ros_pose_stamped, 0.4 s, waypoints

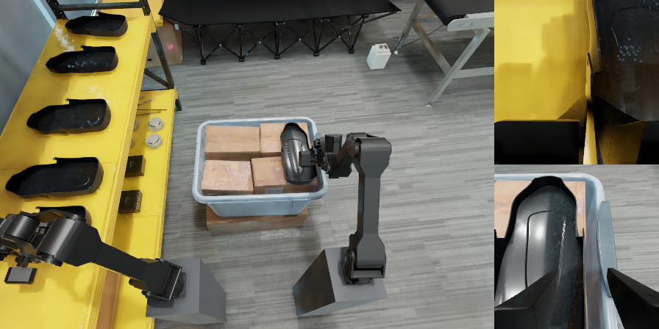R 478 -269 -104, 69 1 -72, -1 -100 -3, 42. L 118 658 41, 5 43 -90, 100 -4 3, 4. Camera -125 36 860, 52 -1 -86, -7 -100 -3
right_pose: {position: {x: 0.4775, y: -0.2687, z: -0.1042}, orientation: {x: -0.927, y: 0.008, z: -0.374, w: 0.010}}
right_gripper: {position: 0.0418}
left_pose: {position: {x: 0.1176, y: 0.6576, z: 0.0413}, orientation: {x: -0.702, y: -0.677, z: -0.170, w: 0.142}}
left_gripper: {position: 0.0037}

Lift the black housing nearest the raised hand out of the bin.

right_pose: {position: {x: 0.4991, y: -0.2725, z: -0.1499}, orientation: {x: -0.927, y: 0.003, z: -0.374, w: 0.013}}
right_gripper: {position: 0.0426}
left_pose: {position: {x: 0.1178, y: 0.6579, z: 0.0414}, orientation: {x: -0.702, y: -0.676, z: -0.171, w: 0.142}}
left_gripper: {position: 0.0433}
